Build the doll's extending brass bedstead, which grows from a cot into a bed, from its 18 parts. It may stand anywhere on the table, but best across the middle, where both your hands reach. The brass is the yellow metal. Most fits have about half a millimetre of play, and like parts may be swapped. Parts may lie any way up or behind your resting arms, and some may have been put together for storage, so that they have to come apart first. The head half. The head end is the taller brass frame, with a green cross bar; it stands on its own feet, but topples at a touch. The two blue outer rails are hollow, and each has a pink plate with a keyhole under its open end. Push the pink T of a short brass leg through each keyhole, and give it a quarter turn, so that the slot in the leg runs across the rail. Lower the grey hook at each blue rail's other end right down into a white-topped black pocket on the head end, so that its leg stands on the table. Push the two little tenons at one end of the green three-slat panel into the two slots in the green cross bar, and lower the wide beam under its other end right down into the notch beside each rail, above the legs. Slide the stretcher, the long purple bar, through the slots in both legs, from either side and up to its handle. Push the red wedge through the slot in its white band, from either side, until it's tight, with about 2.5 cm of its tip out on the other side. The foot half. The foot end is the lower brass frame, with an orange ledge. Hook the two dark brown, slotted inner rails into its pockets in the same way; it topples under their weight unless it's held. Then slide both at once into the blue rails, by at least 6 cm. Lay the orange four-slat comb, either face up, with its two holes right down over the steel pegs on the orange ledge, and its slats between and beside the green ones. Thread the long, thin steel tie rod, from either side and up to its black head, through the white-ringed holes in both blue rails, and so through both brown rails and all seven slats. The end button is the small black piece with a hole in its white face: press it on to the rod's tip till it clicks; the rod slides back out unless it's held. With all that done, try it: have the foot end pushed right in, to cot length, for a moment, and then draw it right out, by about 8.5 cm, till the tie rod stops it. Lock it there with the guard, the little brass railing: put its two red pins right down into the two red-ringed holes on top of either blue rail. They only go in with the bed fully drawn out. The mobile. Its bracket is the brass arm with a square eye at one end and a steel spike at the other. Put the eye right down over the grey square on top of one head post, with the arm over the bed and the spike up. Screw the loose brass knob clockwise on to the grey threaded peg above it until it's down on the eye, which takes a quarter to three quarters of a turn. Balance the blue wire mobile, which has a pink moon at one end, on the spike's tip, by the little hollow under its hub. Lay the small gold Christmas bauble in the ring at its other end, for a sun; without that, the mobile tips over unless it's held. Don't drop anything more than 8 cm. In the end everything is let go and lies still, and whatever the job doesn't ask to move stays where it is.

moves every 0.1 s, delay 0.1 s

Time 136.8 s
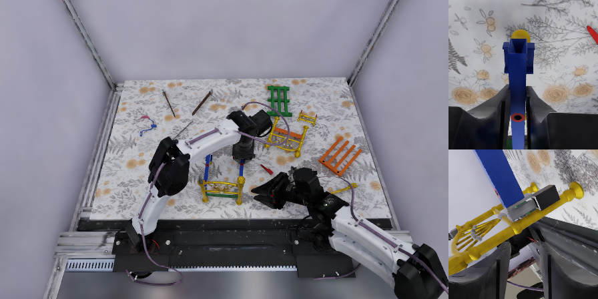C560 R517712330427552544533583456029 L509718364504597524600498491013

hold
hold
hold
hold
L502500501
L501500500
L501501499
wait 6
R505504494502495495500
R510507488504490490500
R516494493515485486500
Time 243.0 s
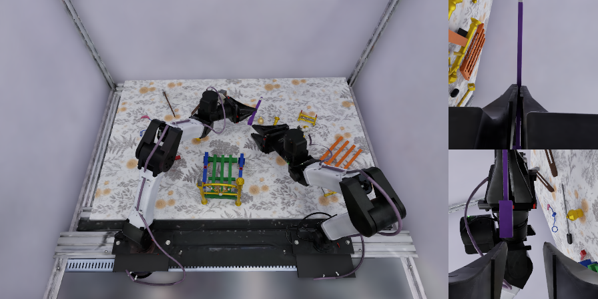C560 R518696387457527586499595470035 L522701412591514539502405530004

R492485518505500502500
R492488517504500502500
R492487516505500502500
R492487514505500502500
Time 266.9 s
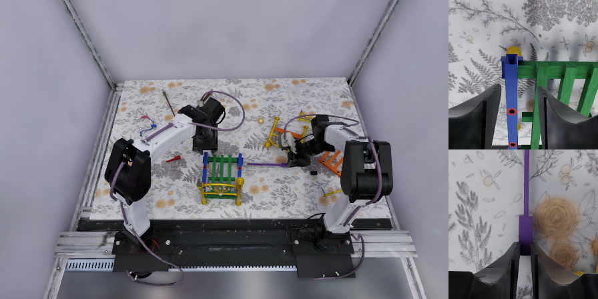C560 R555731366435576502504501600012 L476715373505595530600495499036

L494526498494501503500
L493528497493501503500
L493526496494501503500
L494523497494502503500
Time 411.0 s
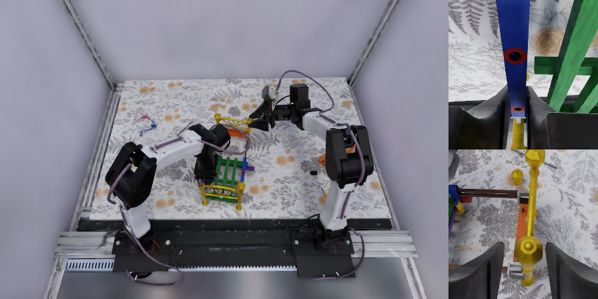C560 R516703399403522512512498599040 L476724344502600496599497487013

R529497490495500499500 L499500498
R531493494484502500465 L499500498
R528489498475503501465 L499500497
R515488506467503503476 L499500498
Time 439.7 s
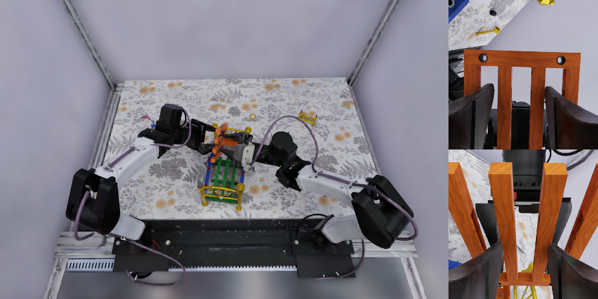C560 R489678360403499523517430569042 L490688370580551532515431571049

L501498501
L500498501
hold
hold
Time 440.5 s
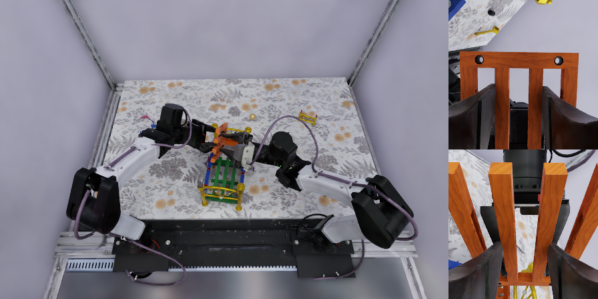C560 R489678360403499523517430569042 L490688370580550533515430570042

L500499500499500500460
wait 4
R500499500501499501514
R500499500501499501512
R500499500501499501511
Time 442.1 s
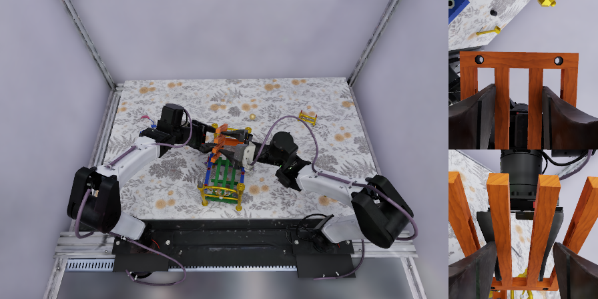C560 R489677360403497522518429568053 L490688370580551532515432572042

R500504500 L500497500
R500504500 L500497500
R501503500 L500497500
R501503500 L500497500
R501503500 L500497500
R501503500 L500498500
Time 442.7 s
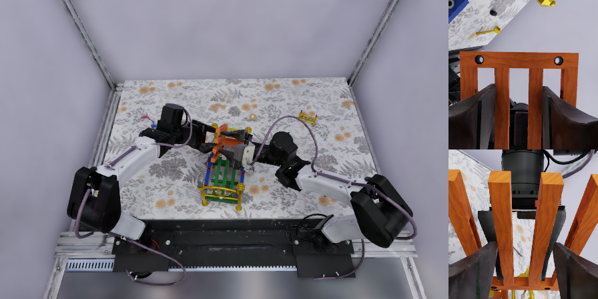C560 R489677360403497522518429568053 L490688370580551532515432571042

R501502500 L500498500
R501502500
R501503500
R500502500
R500502500
R501502500
R501502500
R500502500
R500502500
R500502500
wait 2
R503502498 L493500502503499504490
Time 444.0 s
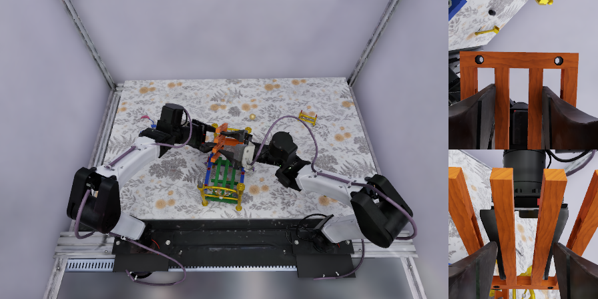C560 R489678360403498522517429569053 L490687370580550532515430570042

R505503495499499499500 L486501505506497508490
R515505492499498498500 L476484519516493516490
R524503489499497498500 L468469532525488522490
R536500484497495498500 L466459539532486529490
R542498480494493497500 L467459539535486533490
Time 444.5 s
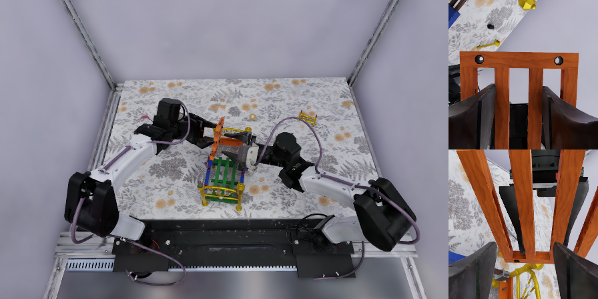C560 R495680359403500522516431570053 L486677377572551548520420556042

R552484478495493498500 L474477527530489540490
R559473476495493499500 L479494521526491544490
R559466475499497500500 L489511510520495548490
R553465475502499501500 L493522506517498550490
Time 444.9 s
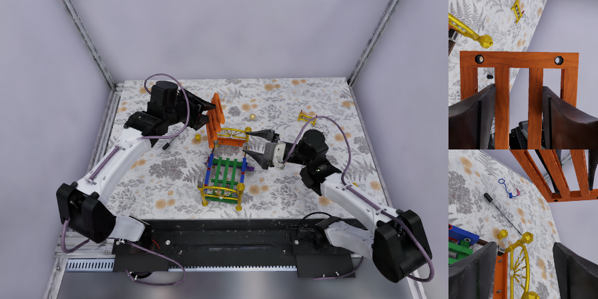C560 R517669356403499524518430569053 L484664382550550570546416527042

R532475480501499500500 L499537503514501552490
R515484487500498500500 L504549500511504553490
R502493492498497499500 L508561496508507553490
R498494496499497500500 L511564494507510552490
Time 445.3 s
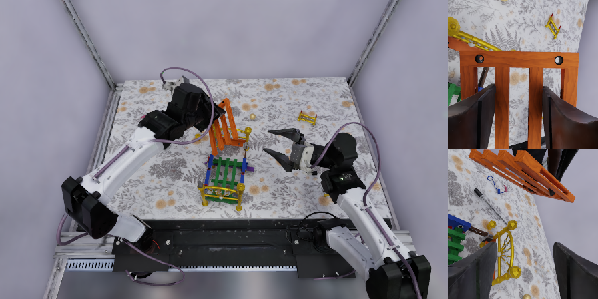C560 R523665352403497524519429568053 L490672379536558573575436513042

R498493498 L513569495508513549490
R498492499 L515573497508516547490
R499491499 L514583505507516542490
R499490499 L513595512505515537490
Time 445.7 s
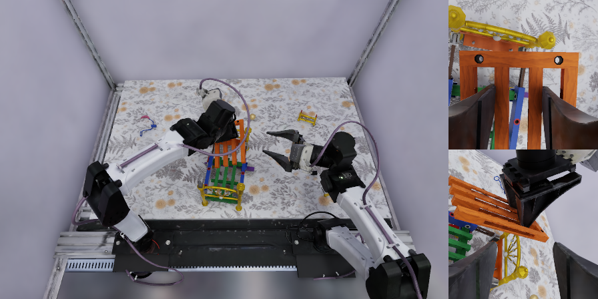C560 R523666352403498524518430569053 L499688375527564572594468493042

R500492500 L498596518501509531490
R500496500 L486588520498504525490
R500500500 L481557517500500517490
L481533514501498512490
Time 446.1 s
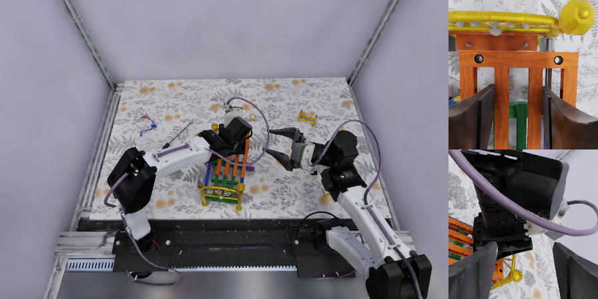C560 R523663352403497523518429568053 L501712379519571567598490483042

L484519509502498509490
L486517504501498508490
L485519503501497508490
L485519502500497508490
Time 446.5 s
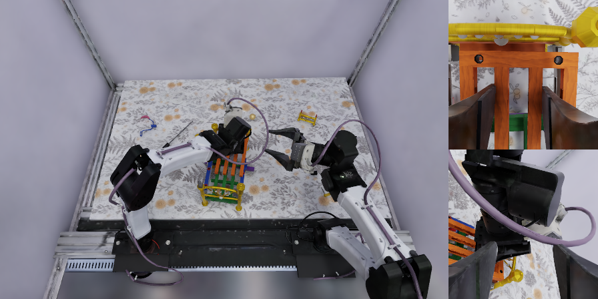C560 R523663352403498523518429568053 L501712380519570569598490483042

L485519501500497508490
L488516501499498507490
L492510500499498504490
L496503500
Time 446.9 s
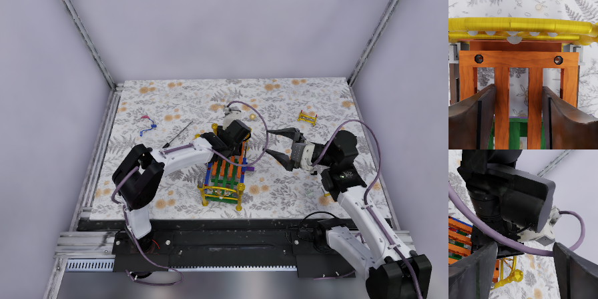C560 R523663352403498523518429568053 L498717380513571569599497485042

L499500499
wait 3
L501500500
L502500501500501499490
L502502502
L502504504
L502505505
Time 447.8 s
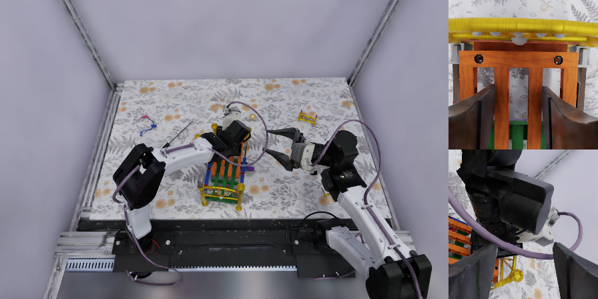C560 R523663352403498523518429568053 L497717381512571569599497486042

L502506505500501500490
L503506503
L503505501
L503503501
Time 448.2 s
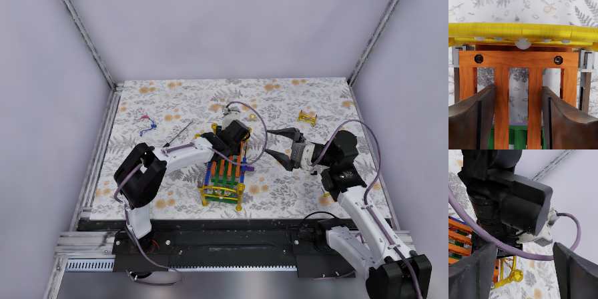C560 R523663352403498523518429568053 L497718382511571569599498486042

L504501501
L504501501
L504501501
L503501501
L503501501
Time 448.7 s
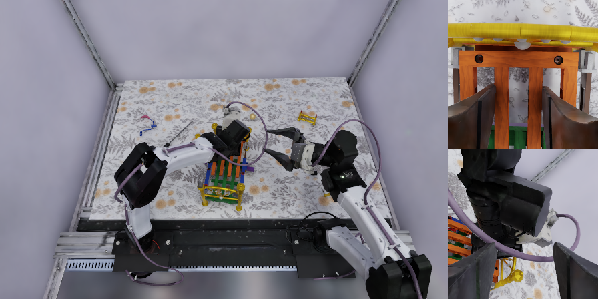C560 R523663352403498523518429568053 L497718382512571569599498485042

L502501500
hold
hold
hold
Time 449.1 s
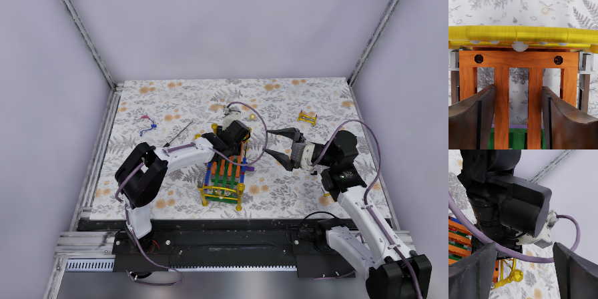C560 R523663352403498523518429568053 L497719382512571569599497485042

hold
hold
hold
L500499500
L500499501
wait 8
L500499500
L500500500
L500501501501501499490
L500503500
L501505500
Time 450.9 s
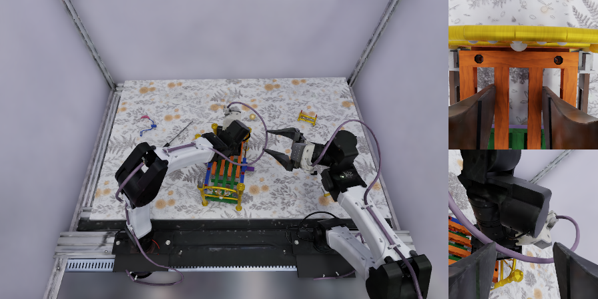C560 R523663352403498523518429568053 L498719382513571569599497484042

L500507500
L500507499
L500507499
L500506499
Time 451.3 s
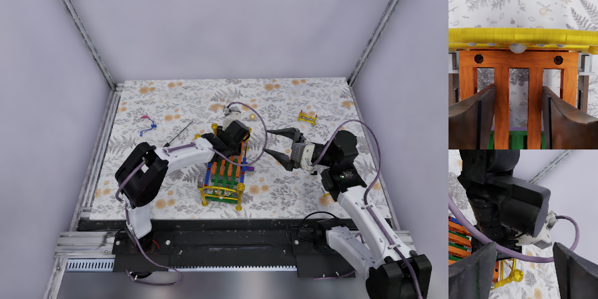C560 R523663352403498523518429568053 L498719382514571569599497484042

L499505499
L499505499
L499505499
L499505498
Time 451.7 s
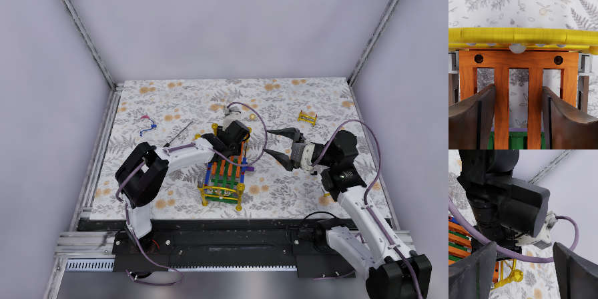C560 R523663352403498523518429568053 L498719383514570570599496484042

L499505498
L498505497
L498505496
L498505496
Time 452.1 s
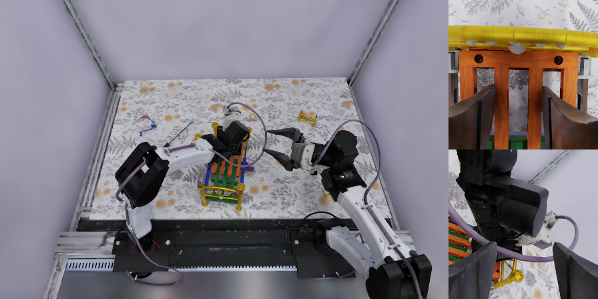C560 R523664352403498523518429568053 L498719383514569571599496484042

L498505496
L498505496
L498504496
L498504496
L497503496
L497502496
L497500496
L497498497
L497497497
L498496497
L497496497
L497497496
L497496496
L497496497
L497496497
L498496497
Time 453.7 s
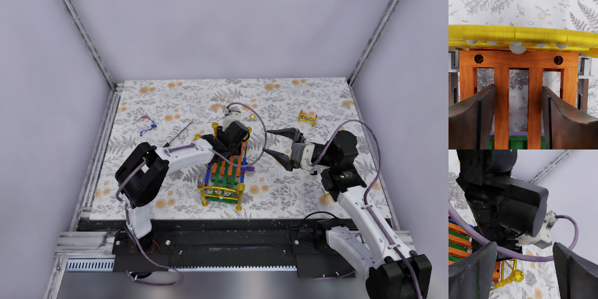C560 R523664352403498523518429569053 L498720383514569571599496484042

L498496498
L499496499
L499496499
L502493503
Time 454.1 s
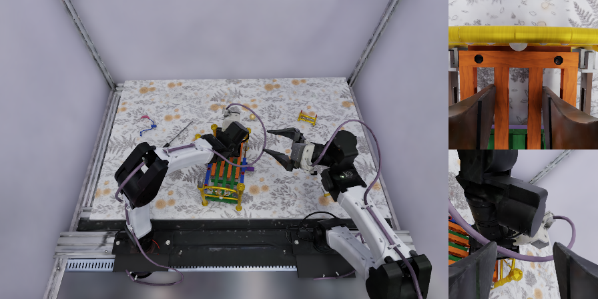C560 R523664352403498523518429569053 L496722380513573567599497484042

L505489507504499498490
L506489508505499498490
L506489508505499498490
L505489508505499498490
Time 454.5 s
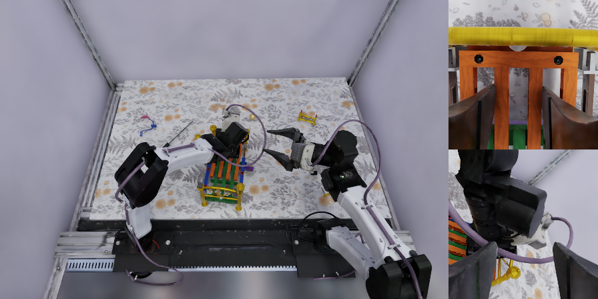C560 R523664352403498523518429569053 L496721380513574566599498484042

L505490508505499498490
L505491508504499498490
L504493507504499498490
L504493506503499498490
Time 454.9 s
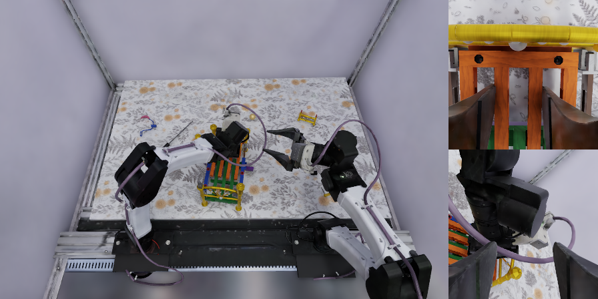C560 R523664352403498523518429569053 L496720381512573568599498484042

L503496504502500498490
L503497503502500498490
L503498502
L503500500
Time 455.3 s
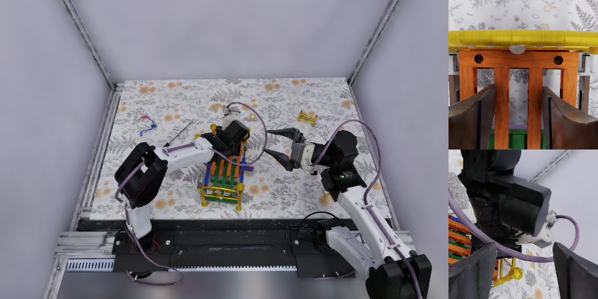C560 R523664352403498523518429569053 L497719382512571569599498484042

L502500501
hold
hold
hold
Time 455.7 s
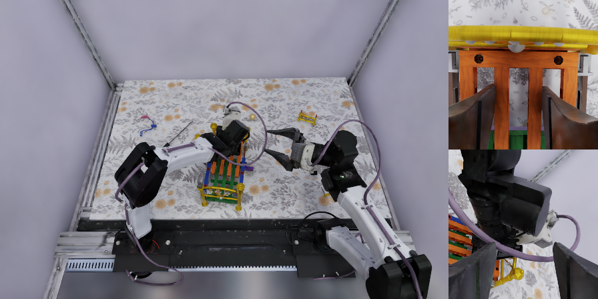C560 R523664352403498523518429569053 L497719382513571569599497484042

hold
L500502498
L499502498
L499502498
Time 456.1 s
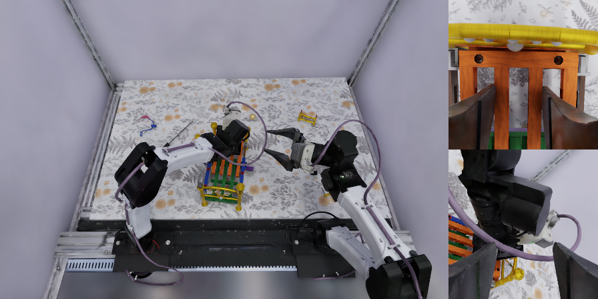C560 R523664352403498523518429569053 L498719383513570570599497484042

L498502499
L498502499
L497502499
L497502498498500500490
L496502498
L496502497
L496502497
L496502497
L496502497
L496502497
L496502497
L497501498
L497500498
L499499498
L499499498
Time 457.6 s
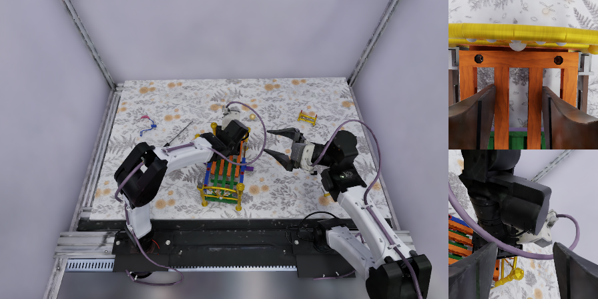C560 R523664352403498523518429569053 L497719382514571569599496484042

hold
L499502498
L499502499
L499502499
L499502499
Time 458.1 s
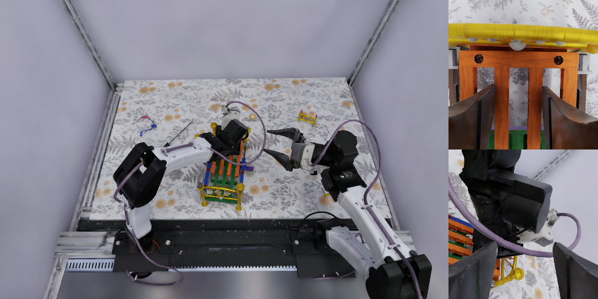C560 R523664352403498523518429569053 L497719382514571569599496484042

hold
hold
hold
hold
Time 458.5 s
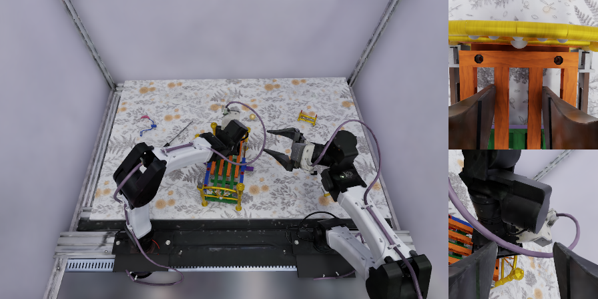C560 R523664352403498523518429569053 L496719382513572569599497484042

hold
L500501500
L500502501
L500503501
L501504501
L501505501
L501506501
L501507501
L501507501
L500507501
L501507501
L501507501
L501506501
L501505501
L501505501
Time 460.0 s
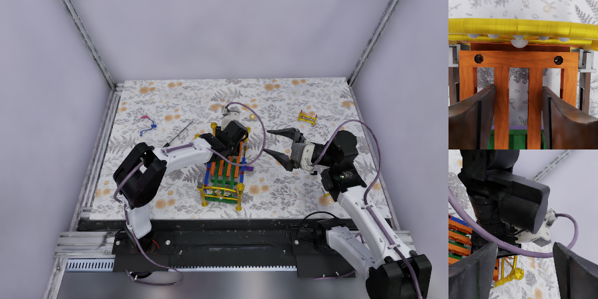C560 R523664352403498523518429569053 L497720382514571569599496484042

L500504501
L500504500
L500504500
L499502500
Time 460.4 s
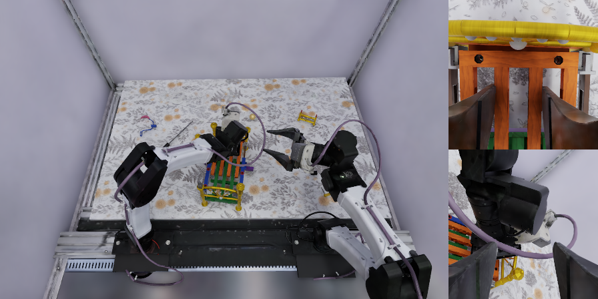C560 R523664352403498523518429569053 L497720382514571569599496484042

L499502499
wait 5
L499502499
L499504499
L499506499
L500507499
L500509499
L500509499
L499509499
L500505499
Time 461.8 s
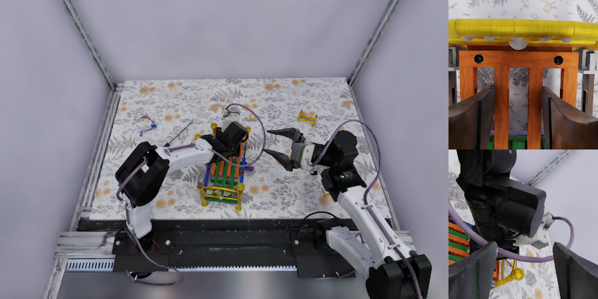C560 R523664352403498523518430569053 L497723382513572569599497484042

hold
hold
hold
hold
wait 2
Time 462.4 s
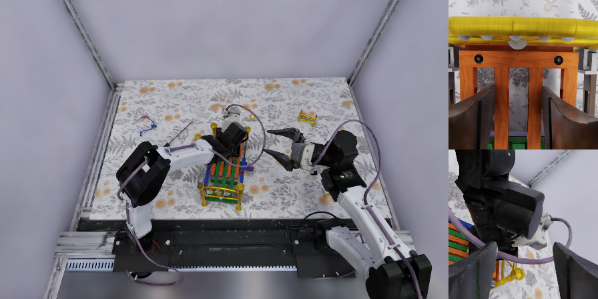C560 R523664352403498523518430569053 L497723383513571569599497484042

hold
L499501499499500501514
L499501498499500501509
L499501498499500501508
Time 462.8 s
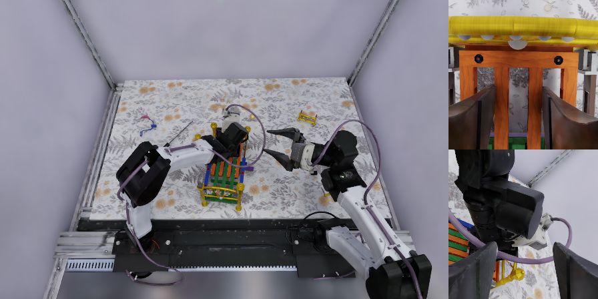C560 R523664352403498523518430569053 L497723383513571569599497484051

hold
hold
hold
hold
hold
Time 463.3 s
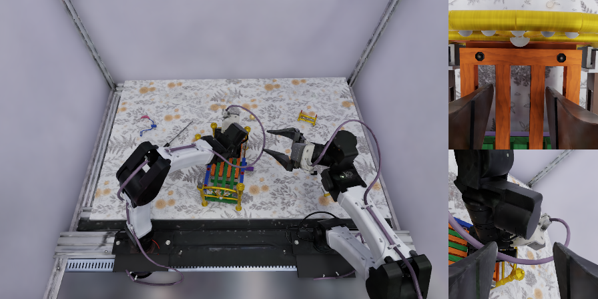C560 R523664352403498523518430569053 L496723382513572568599498484050

L499496496499500500500
L498493492499499501500
L496487484498501502500
L493479477497503503500
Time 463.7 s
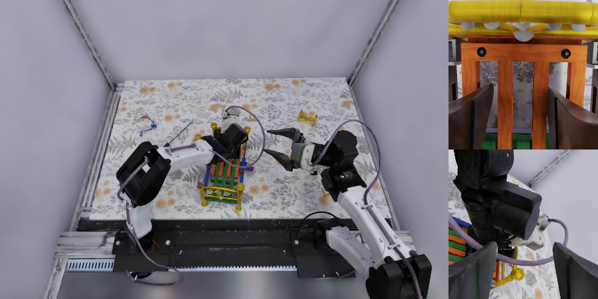C560 R523664352403498523518430569053 L495725380511574566599500484050

L482466485495509504500
L472453497493515503500
L453452513493519502500
L433457527493520503500
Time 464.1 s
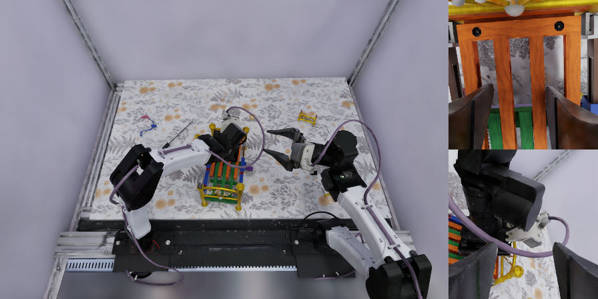C560 R523664352403498523518430569053 L491719377516580558597499474050

L419467530496522503489
L415474527499524502489
L421482517503529499491
L425491509505532497500
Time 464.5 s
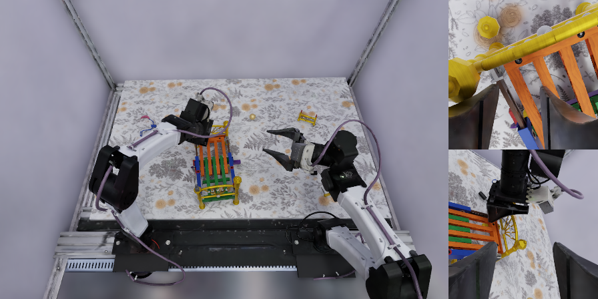C560 R523664352403498523518430569053 L459713388523583550592498461039

L424500505511531496500
L428501507518531494500
L436513500519524494500
L443520496519518494500
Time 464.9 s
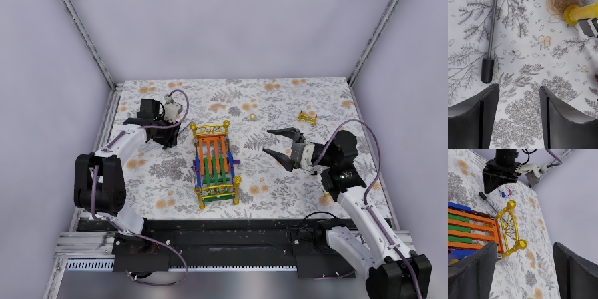C560 R523664352403498523518430569053 L431721386534581548585495448039

L468516496515513496500
L487508497511511497500
L502494506511509498500
L507490508510508498500
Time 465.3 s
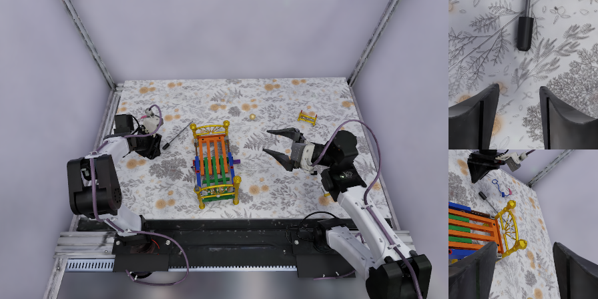C560 R523664352403498523518430569053 L423727383538578550583496444039

L507492506508506498500
L506492504506505498500
L506493504506504499500
L505493503505504499500
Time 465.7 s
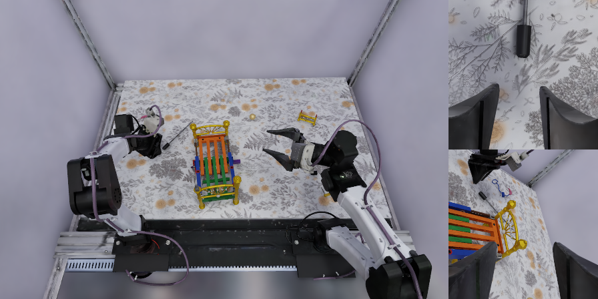C560 R523664352403498523518430569053 L424726384540576551581496442039

L504493503505503499500
L502493502504502499500
L502493502503501499500
L501495501
